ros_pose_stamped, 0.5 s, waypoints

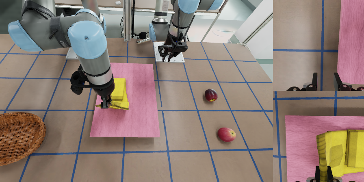R 599 -69 235, 5 0 -100, -100 -2 -5, 12. L 309 238 219, -1 0 -100, 2 -100 0, 28. Camera 812 22 706, -50 6 -87, 2 100 6
right_pose: {position: {x: 0.5994, y: -0.0693, z: 0.2345}, orientation: {x: -0.715, y: 0.699, z: -0.016, w: 0.017}}
right_gripper: {position: 0.0119}
left_pose: {position: {x: 0.3087, y: 0.2381, z: 0.2186}, orientation: {x: -1.000, y: -0.011, z: 0.003, w: 0.002}}
left_gripper: {position: 0.0285}

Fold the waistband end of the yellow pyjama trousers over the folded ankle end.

right_pose: {position: {x: 0.4487, y: -0.0712, z: 0.2362}, orientation: {x: -0.694, y: 0.678, z: -0.170, w: 0.172}}
right_gripper: {position: 0.0000}
left_pose: {position: {x: 0.3087, y: 0.2380, z: 0.2186}, orientation: {x: -1.000, y: -0.011, z: 0.002, w: 0.002}}
left_gripper: {position: 0.0283}
